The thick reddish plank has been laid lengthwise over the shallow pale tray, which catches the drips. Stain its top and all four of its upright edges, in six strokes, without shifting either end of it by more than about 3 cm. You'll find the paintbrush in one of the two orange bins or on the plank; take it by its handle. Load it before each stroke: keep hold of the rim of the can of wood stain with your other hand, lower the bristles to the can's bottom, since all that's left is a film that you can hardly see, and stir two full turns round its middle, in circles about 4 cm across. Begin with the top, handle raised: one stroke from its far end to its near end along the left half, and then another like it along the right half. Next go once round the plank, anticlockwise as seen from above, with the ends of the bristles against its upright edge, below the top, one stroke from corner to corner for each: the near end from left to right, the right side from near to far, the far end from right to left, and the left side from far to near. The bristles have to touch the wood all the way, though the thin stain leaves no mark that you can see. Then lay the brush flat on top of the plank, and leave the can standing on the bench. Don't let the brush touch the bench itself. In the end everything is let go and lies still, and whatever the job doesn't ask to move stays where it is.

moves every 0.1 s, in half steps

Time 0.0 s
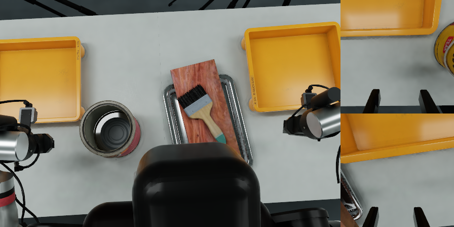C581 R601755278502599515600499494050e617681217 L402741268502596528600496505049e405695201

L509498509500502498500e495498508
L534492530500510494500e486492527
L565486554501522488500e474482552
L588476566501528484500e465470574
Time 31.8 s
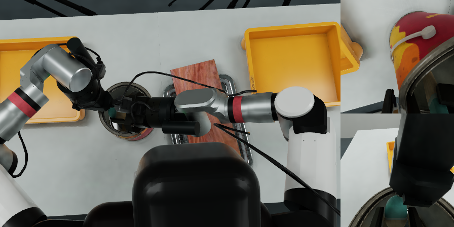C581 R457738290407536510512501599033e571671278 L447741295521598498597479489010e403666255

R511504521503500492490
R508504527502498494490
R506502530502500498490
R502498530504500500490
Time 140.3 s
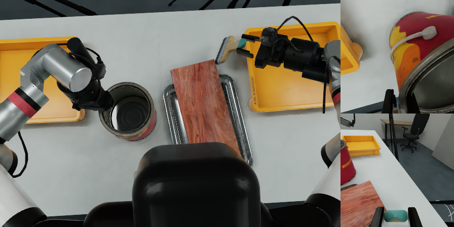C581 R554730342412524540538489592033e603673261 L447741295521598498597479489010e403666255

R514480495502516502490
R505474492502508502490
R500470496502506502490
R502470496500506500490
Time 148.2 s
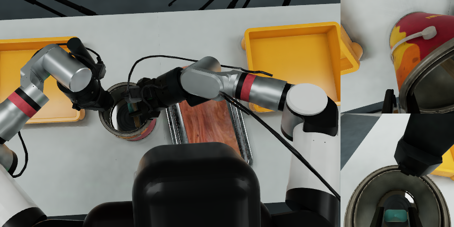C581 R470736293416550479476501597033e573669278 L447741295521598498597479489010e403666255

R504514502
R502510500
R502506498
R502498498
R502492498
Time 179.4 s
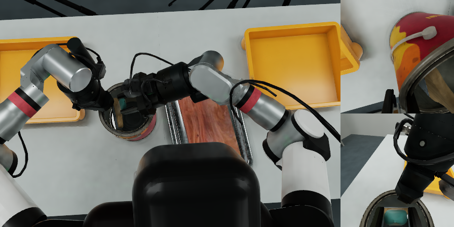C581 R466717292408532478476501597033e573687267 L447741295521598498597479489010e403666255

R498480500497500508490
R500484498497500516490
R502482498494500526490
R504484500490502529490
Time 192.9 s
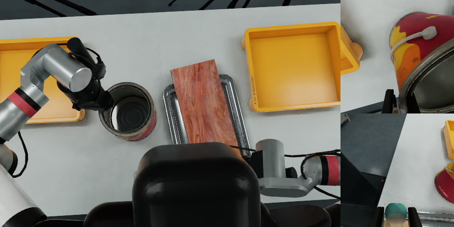C581 R512731233419554477473500596033e620664242 L447741295521598498597479489010e403666255

R512498471
R509500483
R509500483496500502490
R511500479
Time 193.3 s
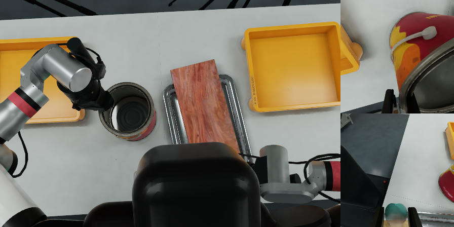C581 R514730229418552476472501596033e622662240 L447741295521598498597479489010e403666255

R516500473496500502490
R516498471496498504490
R516500471
R514500473496500502490
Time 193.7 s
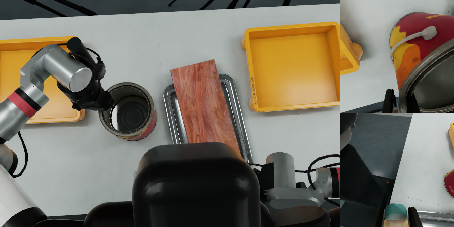C581 R517730224417550474472503596033e624659238 L447741295521598498597479489010e403666255

R514498475
R509500487
R504492498494496506490
R502486506489494511490
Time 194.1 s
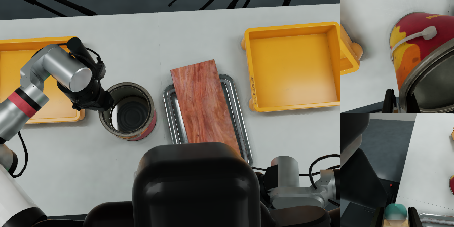C581 R518728221416545470469506595033e624656238 L447741295521598498597479489010e403666255

R505484514493498508490
R505478512496500504490
R505474510496500504490
R503472510496498504490
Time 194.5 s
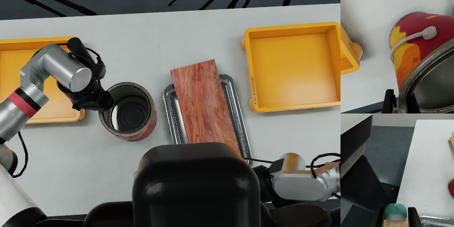C581 R519724223414541468469509595033e625651240 L447741295521598498597479489010e403666255

R503472510496498504490
R503470510498498504490
R502482506
R500494500
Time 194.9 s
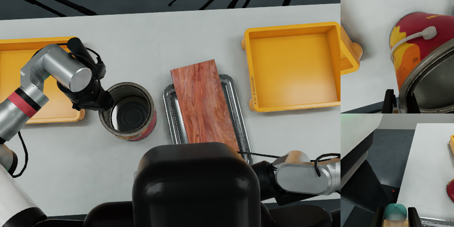C581 R519719225414539467468510594033e625648240 L447741295521598498597479489010e403666255

hold
hold
hold
R498500500498500502490e500504498
R492498499498500506490e500514496
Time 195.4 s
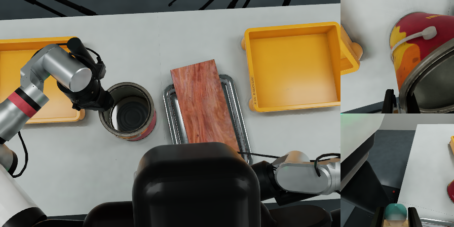C581 R519719224414537466467510594033e625649239 L447741295521598498597479489010e403666255

R482498499497500512490e499530492
R472496498495502516490e497544488
R464494502493504520490e495556480
R457490507494508526490e494566470
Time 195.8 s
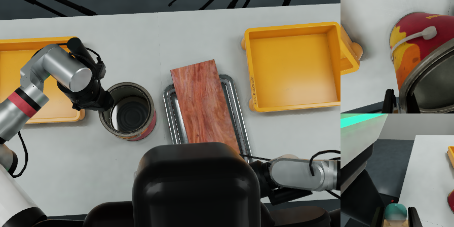C581 R513718225409525466467508594033e624658236 L447741295521598498597479489010e403666255

R453486517494514532490e491572459
R452482529492518534490e487574447
R455478543494526536490e482576433
R464478560496534536490e479570418
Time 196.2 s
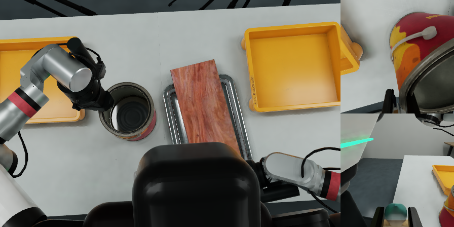C581 R503713232402500480480504598033e621673225 L447741295521598498597479489010e403666255

R479482575496542536490e472564408
R496488590498550532490e466554402
R520496598498558528490e463544393
R545508601501562522490e457532391
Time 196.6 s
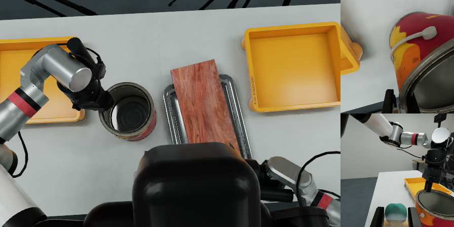C581 R504711250404478515515502599033e614683205 L447741295521598498597479489010e403666255

R570520597501566516490e453520395
R590530588499568510490e450510401
R604538571498564504490e450502407
R611542553500560498490e451496419
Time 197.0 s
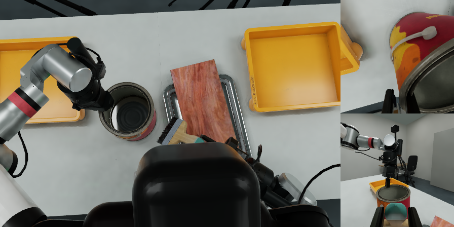C581 R522717267422473556557503582033e605685186 L447741295521598498597479489010e403666255

R608540537500554496490e456492433
R597536522498544494490e464490445
R575528511498534494490e473490460
R548516503498520496490e483494477
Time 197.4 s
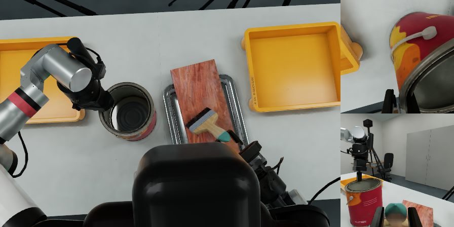C581 R539723271439476575578500563033e598684176 L447741295521598498597479489010e403666255

R520508499498508500490e493496489
R508502501
hold
hold
hold
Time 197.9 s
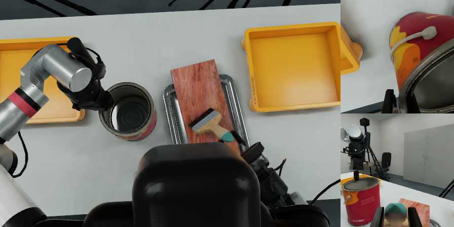C581 R540723271440476577579501561033e598683175 L447741295521598498597479489010e403666255

hold
hold
hold
R500512500
R500524500
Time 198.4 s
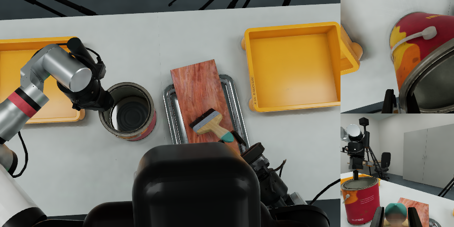C581 R541725271441476577579501561033e597684175 L447741295521598498597479489010e403666255

R498528500
R498526500
R504524494496500496490
R509520487493500491490
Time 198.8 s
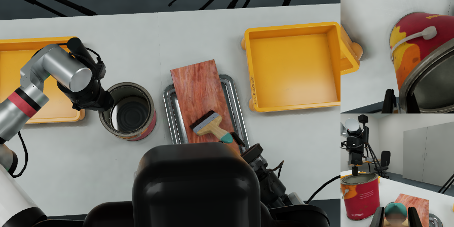C581 R541730270441478578579501561033e596686176 L447741295521598498597479489010e403666255

R511520481489500491490
R511520485491500491490
R511522485491498491490
R513524483489498491490
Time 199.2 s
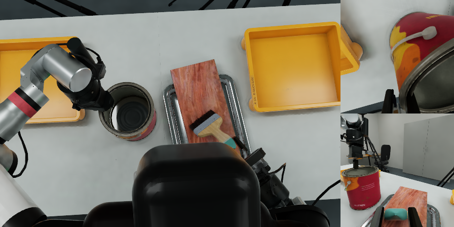C581 R544733267440486579579501561033e598682174 L447741295521598498597479489010e403666255

R513524481487500489490
R509518485489500491490
R509520487491500491490
R511524487489500491490
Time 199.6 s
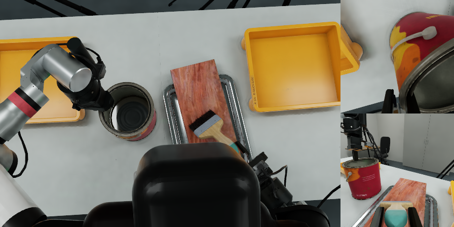C581 R546737264439496579580501561033e600679173 L447741295521598498597479489010e403666255

R513528485487500489490
R509520489491498491490
R507520488490498493490
R509522487489500491490
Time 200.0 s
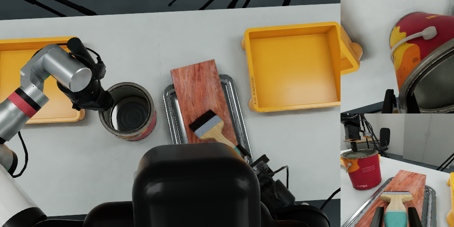C581 R548742262439505579579501561033e602677172 L447741295521598498597479489010e403666255

R511526483487500489490
R507518488490500493490
R505520490492500493490
R505526490489498491490
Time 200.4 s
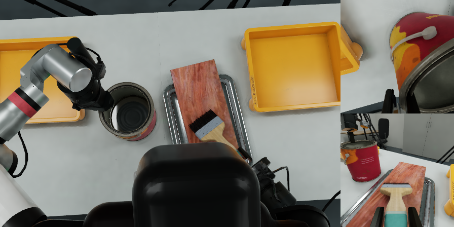C581 R549746260440514579580500560033e603675172 L447741295521598498597479489010e403666255

R507532488487498489490
R503520492492500493490
R503518492492500495490
R503522492490500493490
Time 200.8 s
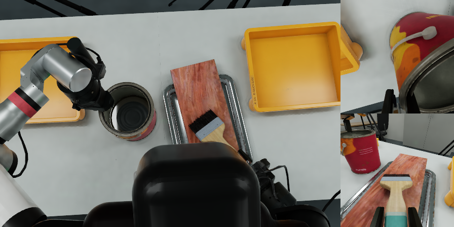C581 R551751258441522578580501560033e604674173 L447741295521598498597479489010e403666255

R505524492489498491490
R503520492490498493490
R500512496494498496490
R500512498494500496490
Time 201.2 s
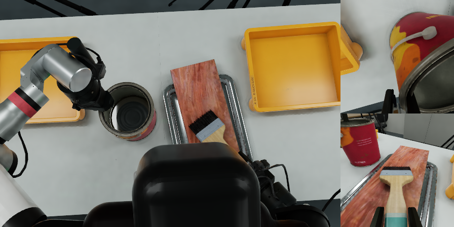C581 R551754257442529576580501561033e605673174 L447741295521598498597479489010e403666255

R500514498494500496490
R500514498494500494490
R500514500494500494490
R500512500494498496490
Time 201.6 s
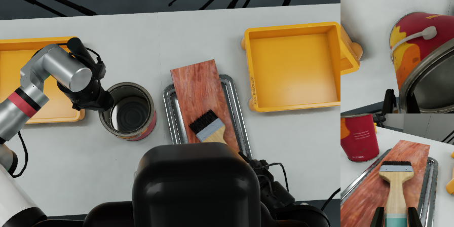C581 R552757257443535575580500560033e606673174 L447741295521598498597479489010e403666255

R498512500494498498490
R498508500
R498508500496500498490
R500508500496500496490
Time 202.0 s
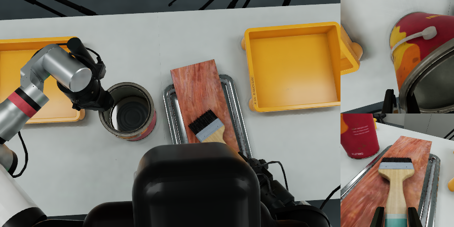C581 R552759256444538574580501561033e607674175 L447741295521598498597479489010e403666255

R500508500496500496490
R500508500
R500506500496500498490
R500506500
